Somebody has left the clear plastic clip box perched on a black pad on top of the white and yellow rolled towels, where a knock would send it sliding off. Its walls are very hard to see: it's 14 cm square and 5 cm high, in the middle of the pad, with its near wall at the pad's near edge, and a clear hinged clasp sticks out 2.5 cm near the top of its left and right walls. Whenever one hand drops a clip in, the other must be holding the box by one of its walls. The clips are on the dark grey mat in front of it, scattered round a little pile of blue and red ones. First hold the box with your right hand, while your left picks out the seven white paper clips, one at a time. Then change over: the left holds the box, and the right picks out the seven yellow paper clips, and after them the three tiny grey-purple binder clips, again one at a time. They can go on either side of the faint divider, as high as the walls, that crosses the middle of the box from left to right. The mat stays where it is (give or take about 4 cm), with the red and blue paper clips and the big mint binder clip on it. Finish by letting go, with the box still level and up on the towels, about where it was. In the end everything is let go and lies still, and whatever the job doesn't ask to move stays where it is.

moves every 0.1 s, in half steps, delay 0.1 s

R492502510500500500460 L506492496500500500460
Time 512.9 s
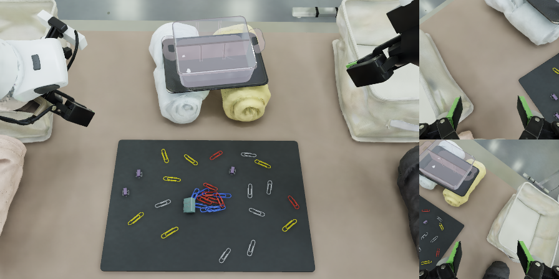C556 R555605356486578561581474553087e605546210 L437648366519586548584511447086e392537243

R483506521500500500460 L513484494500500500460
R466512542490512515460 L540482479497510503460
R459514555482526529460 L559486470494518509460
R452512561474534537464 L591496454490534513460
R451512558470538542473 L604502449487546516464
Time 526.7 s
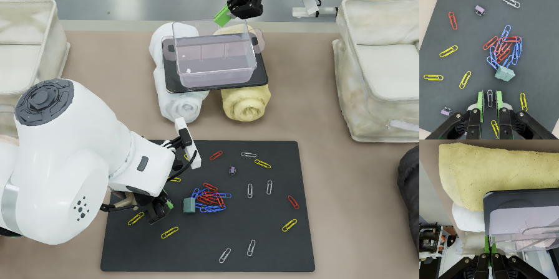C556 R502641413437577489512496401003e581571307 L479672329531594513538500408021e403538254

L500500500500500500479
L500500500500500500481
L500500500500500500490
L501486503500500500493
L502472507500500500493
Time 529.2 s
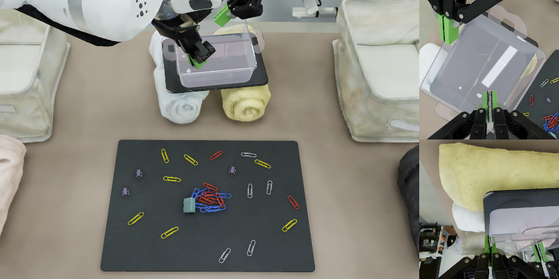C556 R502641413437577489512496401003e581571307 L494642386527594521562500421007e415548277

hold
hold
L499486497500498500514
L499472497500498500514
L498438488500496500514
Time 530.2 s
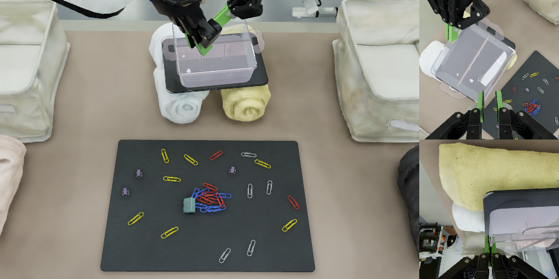C556 R502641413437577489512496401003e581571307 L495623376526594522566499425021e409542267

L511532382502488501500
L510542388503488499500
L509552392502488501500
L510554394502488501500
L512556395502488501500
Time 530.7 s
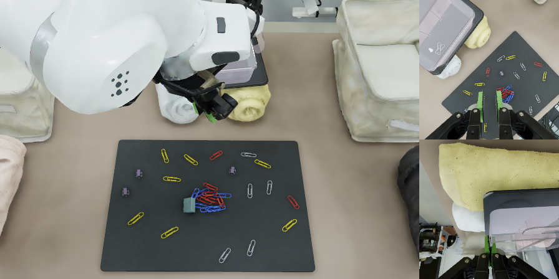C556 R502641413437577489512496401003e581571307 L499634343523594524574500432021e402538251

L510560394502488501500
L510562399502490501500
L511562401503490499500
L510566405501490498500
L508568410502490501500
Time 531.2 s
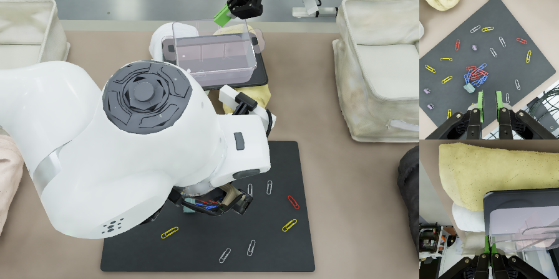C556 R502641413437577489512496401003e581571307 L502650316521594527580499439021e401538245

L508562432502492501500
L508556452
L504540480
L501528492
L502510501
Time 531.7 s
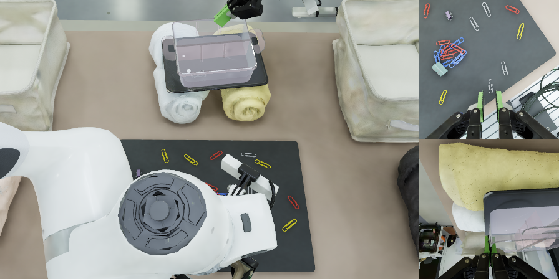C556 R502641413437577489512496401003e581571307 L504663304520594528581500442021e404538245

hold
hold
hold
hold
hold
hold
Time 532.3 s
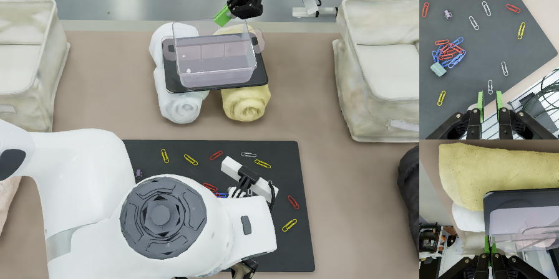C556 R502641413437577489512496401003e581571307 L504664304520594528582500442021e405538246

L506518507
L510536513
L512544513
L509534510
L503514503
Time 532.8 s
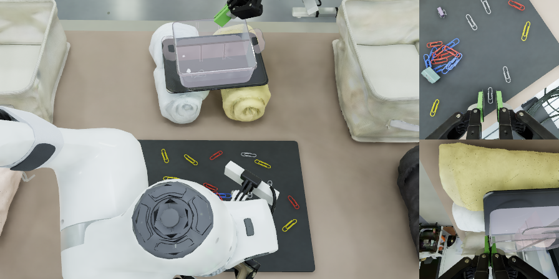C556 R502641413437577489512496401003e581571307 L505671306520594528582500442021e409539252

L502508501
L500504500
hold
hold
hold
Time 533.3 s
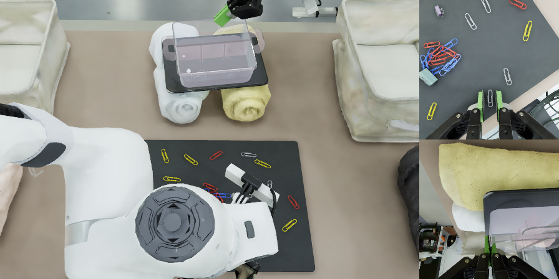C556 R502641413437577489512496401003e581571307 L505672306520594528582500442021e411540254

L500500500500500500479
L500498500500500500479
L500498500500500500481
L500498500500500500490
L500488504500500500493
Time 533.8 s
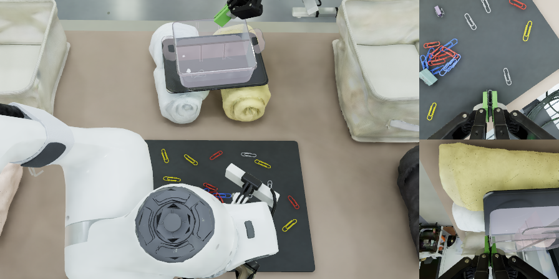C556 R502641413437577489512496401003e581571307 L505672306520594528582500442007e410540253

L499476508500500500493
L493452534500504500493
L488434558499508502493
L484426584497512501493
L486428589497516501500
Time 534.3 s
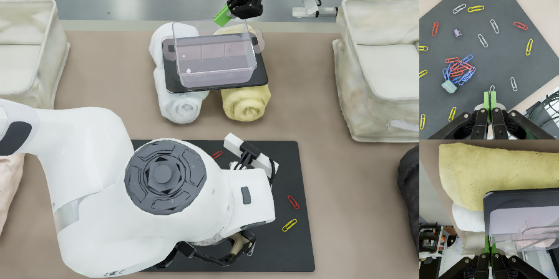C556 R502641413437577489512496401003e581571307 L504661316521594528579500439002e407539250

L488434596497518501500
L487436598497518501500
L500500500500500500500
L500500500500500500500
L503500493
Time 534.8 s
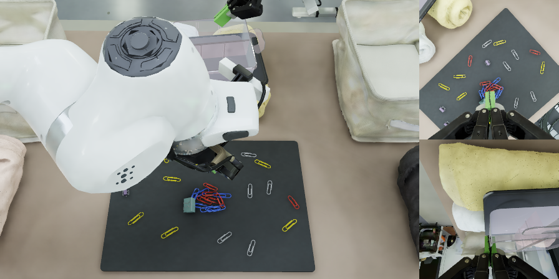C556 R502641413437577489512496401003e581571307 L502650331523594524573500432000e404538251

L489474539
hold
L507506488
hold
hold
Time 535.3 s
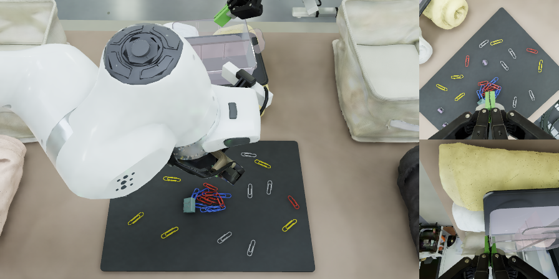C556 R502641413437577489512496401003e581571307 L501648334523594525572500431000e404538251

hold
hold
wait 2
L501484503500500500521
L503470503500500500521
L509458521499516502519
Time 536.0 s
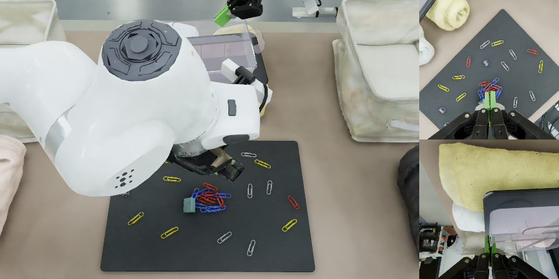C556 R502641413437577489512496401003e581571307 L502646334523594525572500431006e405539252

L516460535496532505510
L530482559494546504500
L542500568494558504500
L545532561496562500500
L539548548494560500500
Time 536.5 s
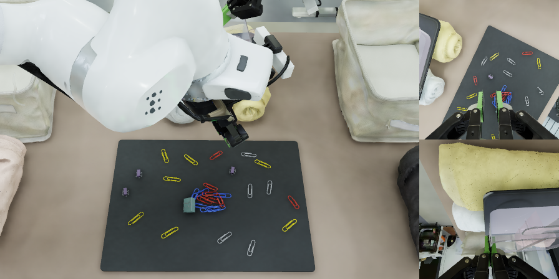C556 R502641413437577489512496401003e581571307 L508641346527595513540501408021e409541260

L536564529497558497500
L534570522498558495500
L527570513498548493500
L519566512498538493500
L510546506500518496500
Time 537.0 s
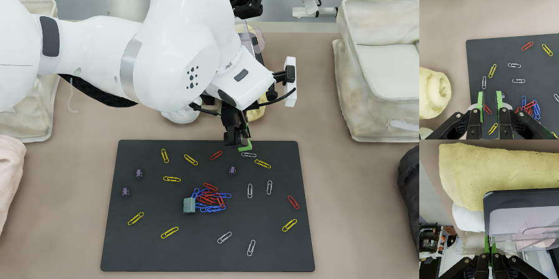C556 R502641413437577489512496401003e581571307 L515659352532595496491499400021e419548276

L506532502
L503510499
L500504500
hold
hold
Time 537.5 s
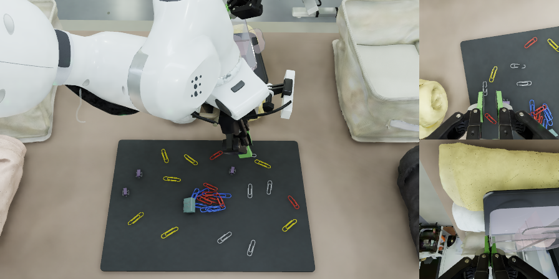C556 R502641413437577489512496401003e581571307 L516664353533594495486499401021e421551280

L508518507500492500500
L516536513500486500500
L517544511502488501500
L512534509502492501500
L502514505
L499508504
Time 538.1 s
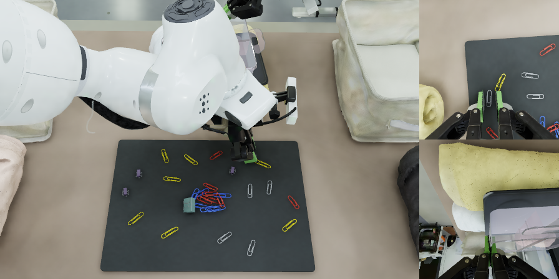C556 R502641413437577489512496401003e581571307 L519671354533594498495499400021e424554283

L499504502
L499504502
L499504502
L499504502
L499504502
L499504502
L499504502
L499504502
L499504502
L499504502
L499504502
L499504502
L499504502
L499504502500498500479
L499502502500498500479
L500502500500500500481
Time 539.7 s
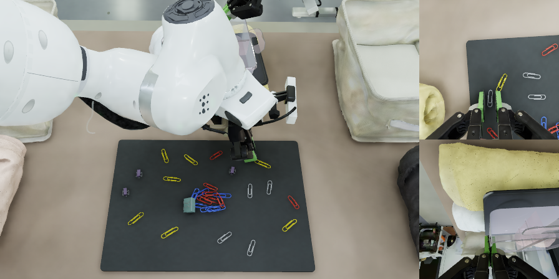C556 R502641413437577489512496401003e581571307 L519672355534594498496500400014e425554283

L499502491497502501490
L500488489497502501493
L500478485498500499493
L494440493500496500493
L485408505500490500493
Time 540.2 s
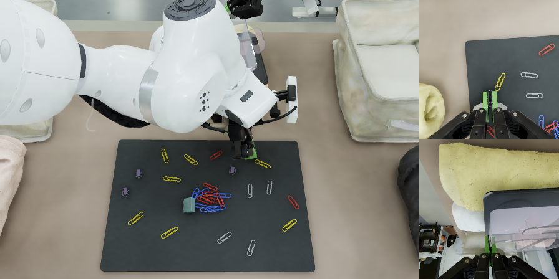C556 R502641413437577489512496401003e581571307 L519669354533594498496499400007e424553282

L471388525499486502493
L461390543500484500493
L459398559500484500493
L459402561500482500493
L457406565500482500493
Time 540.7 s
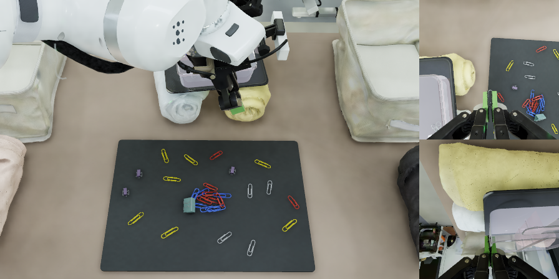C556 R502641413437577489512496401003e581571307 L510643364533594502509499400007e416547275

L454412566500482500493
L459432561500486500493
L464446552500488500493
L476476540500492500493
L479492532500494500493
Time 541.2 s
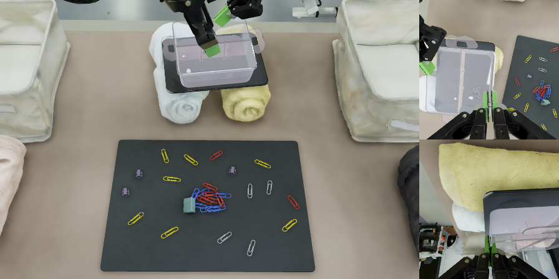C556 R502641413437577489512496401003e581571307 L499626380532594507523500403007e414547277

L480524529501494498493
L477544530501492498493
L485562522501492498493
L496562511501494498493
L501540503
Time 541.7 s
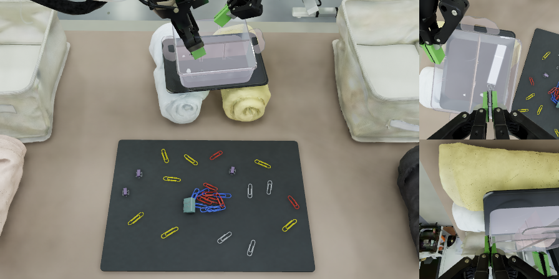C556 R502641413437577489512496401003e581571307 L494637387531595509528499404007e414549281

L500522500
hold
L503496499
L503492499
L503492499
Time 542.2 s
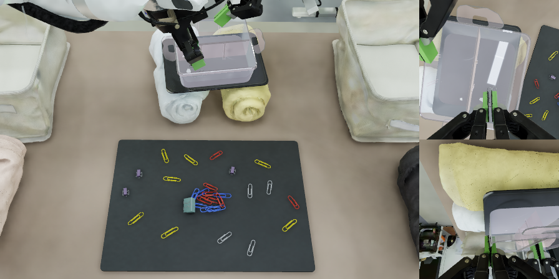C556 R502641413437577489512496401003e581571307 L494643387531595509529500404007e415550282

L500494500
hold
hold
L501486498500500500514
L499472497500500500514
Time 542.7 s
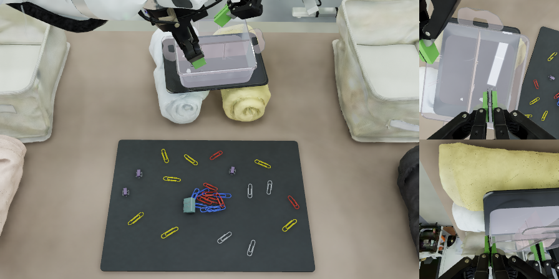C556 R502641413437577489512496401003e581571307 L494642387532594509529500404007e414549281

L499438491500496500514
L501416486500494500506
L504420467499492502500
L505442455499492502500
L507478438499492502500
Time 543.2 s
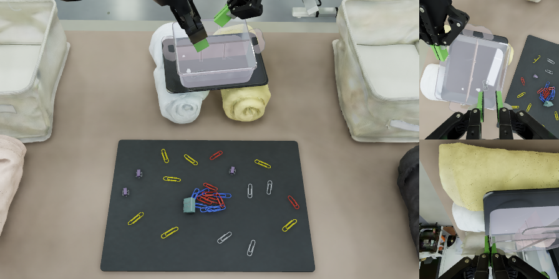C556 R502641413437577489512496401003e581571307 L495625382532594510533499406021e411545274

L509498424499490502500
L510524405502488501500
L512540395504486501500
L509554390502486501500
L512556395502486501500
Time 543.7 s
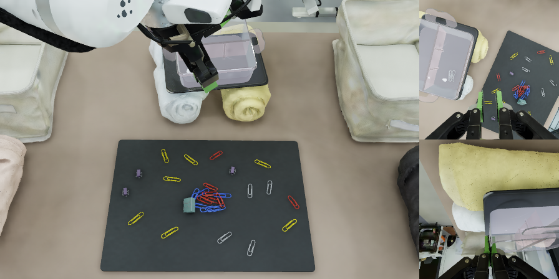C556 R502641413437577489512496401003e581571307 L498629358530595513542499409021e406540260

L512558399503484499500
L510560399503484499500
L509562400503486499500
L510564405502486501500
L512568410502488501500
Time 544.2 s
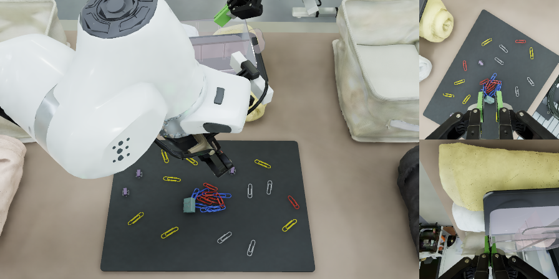C556 R502641413437577489512496401003e581571307 L501645331528595517554499416021e402538249

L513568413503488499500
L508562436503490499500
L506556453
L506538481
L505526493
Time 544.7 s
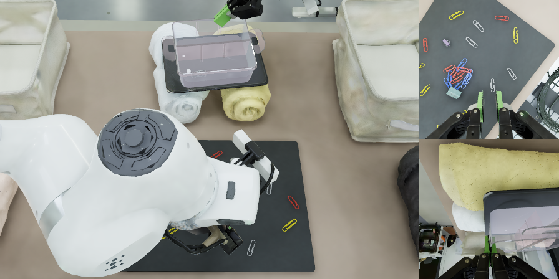C556 R502641413437577489512496401003e581571307 L503661313526595520559500420021e404538247

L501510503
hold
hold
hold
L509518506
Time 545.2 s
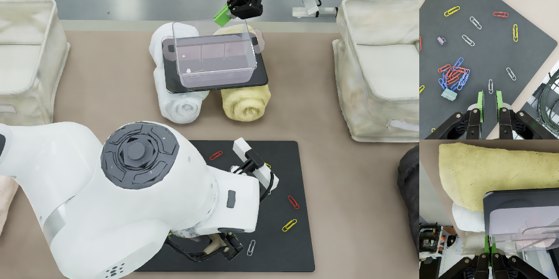C556 R502641413437577489512496401003e581571307 L503663312526594520560500420021e406539249

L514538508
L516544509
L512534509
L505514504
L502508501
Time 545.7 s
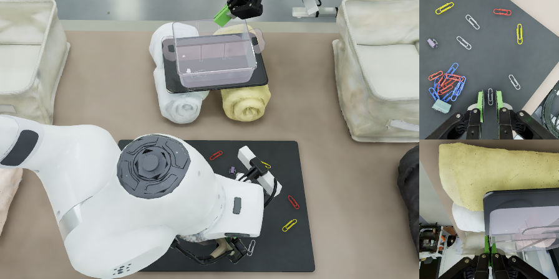C556 R502641413437577489512496401003e581571307 L505671314526594520560500420021e411540256

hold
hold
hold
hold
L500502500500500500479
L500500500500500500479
